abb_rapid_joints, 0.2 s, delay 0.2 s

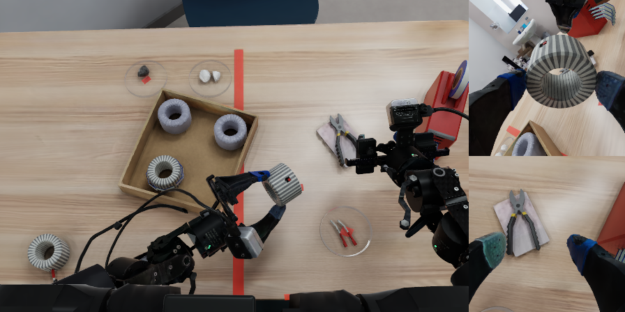R joints 6 48 -26 83 49 -6 -23, 355 -240 111, 72 11 -68, 14 -99 -2, 56. L joints -9 -24 64 70 18 23 -30, 247 -50 135, 57 -82 0, -58 -40 -71, 62. Camera -1 -11 865, 39 3 -92, 2 -100 -3
T_ROB_R: MoveAbsJ [5.6,47.5,-25.9,82.9,49.5,-6.0,-22.9], vmax, fine, tool0;
T_ROB_R: g_MoveTo 55.8;
T_ROB_L: MoveAbsJ [-9.5,-23.9,64.2,69.8,18.4,23.0,-29.7], vmax, fine, tool0;
T_ROB_L: g_MoveTo 62.0;

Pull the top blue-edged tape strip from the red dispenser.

T_ROB_R: MoveAbsJ [-0.2,50.2,-16.6,86.5,54.9,-16.6,-33.9], vmax, fine, tool0;
T_ROB_R: g_MoveTo 39.9;
T_ROB_L: g_MoveTo 46.4;
